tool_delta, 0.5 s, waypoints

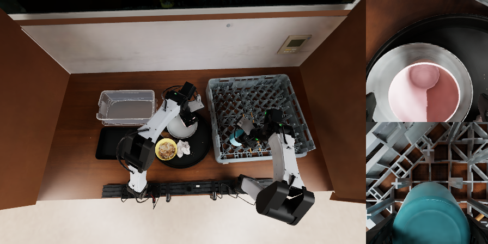R 286 766 219, -33 92 23, 66 5 75, 63. L 24 774 331, 26 96 10, 46 -3 -89, 95. Camera 895, -1 93 36, 100 1 0

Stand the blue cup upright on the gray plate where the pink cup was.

R550502418501505503460 L511499439486519481501
